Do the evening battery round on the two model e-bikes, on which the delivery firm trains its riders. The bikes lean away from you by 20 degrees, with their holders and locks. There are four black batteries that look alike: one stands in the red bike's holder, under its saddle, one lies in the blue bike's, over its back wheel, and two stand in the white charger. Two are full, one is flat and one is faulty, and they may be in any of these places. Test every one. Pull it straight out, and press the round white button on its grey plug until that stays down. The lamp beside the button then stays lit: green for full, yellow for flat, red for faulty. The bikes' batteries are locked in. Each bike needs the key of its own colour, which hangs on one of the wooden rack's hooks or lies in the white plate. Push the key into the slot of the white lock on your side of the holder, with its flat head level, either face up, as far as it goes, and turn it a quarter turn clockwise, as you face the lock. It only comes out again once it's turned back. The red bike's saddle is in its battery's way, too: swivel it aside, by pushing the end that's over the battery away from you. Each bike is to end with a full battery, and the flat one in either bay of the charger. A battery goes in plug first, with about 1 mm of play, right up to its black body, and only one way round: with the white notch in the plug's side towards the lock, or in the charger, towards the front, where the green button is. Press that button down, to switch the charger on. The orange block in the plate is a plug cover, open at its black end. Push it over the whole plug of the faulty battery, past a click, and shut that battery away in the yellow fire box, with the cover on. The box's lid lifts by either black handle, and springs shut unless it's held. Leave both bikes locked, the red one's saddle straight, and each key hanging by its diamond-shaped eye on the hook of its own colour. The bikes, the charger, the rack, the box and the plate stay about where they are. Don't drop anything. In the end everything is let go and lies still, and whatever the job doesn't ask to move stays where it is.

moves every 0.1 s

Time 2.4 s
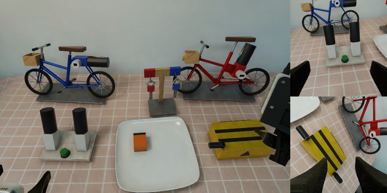C545 R565587315495572569542439567047 L432599292503536593599512493100

R492498510500487487500
R493498509500489489500
R494498508500490490500
R494499508500491490500
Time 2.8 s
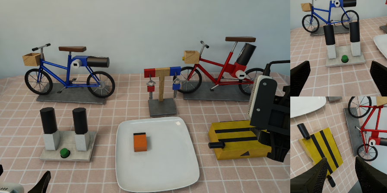C545 R563588317495574568526436572047 L432599292503536593599512493100

R494498508501491491500
R495499507501493493500
R497498505501496495500
R498497504501498497500
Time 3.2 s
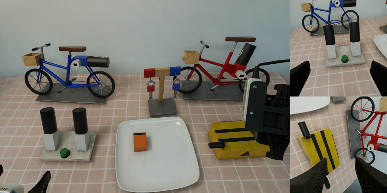C545 R561588318495574567516434574047 L432599292503536593599512493100

R499497504
R500498504
R500498503
R500498502
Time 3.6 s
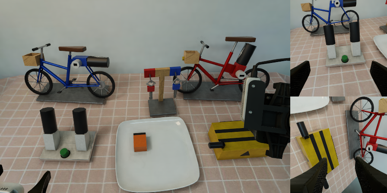C545 R561588319495573568516434573047 L432599292503536593599512493100

R500499502
hold
hold
hold
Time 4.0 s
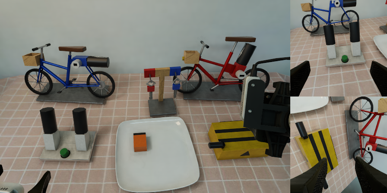C545 R561588319495573568516434573047 L432599292503536593599512493100

R495500504500494495500
R489500509500488489500
R485501512500483485500
R484502514501481483500
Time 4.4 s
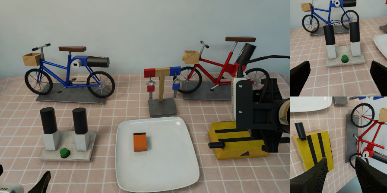C545 R558588321495574567504433574047 L432599292503536593599512493100

R483503514501481482500
R482502515502481482500
R480502516502481483500
R480502517502480483500
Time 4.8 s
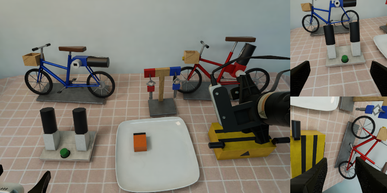C545 R552589327495575566472435571047 L432599292503536593599512493100

R479503517502480483500
R478503518502480483500
R476503518503480483500
R474503519503480484500
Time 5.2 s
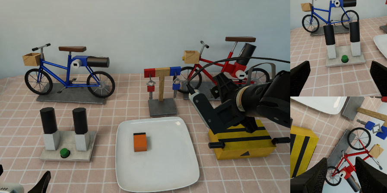C545 R545591333495575566446442562047 L432599292503536593599512493100

R473503518503480484500
R473504519503480484500
R472504518504480483500
R471505518504480483500
